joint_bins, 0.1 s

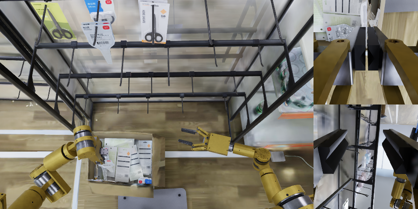R joints -111 65 100 -83 114 65 67, 383 -173 604, 33 92 -21, -94 33 -7, 44. L joints 50 91 -44 -94 -40 124 17, 289 220 569, -13 0 -99, -99 4 13, 2. Camera 68 -50 1909, 35 -1 -94, -5 -100 -1

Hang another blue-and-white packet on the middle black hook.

133 135 127 136 124 125 113 127 128 128 128 128 128 128 128 0
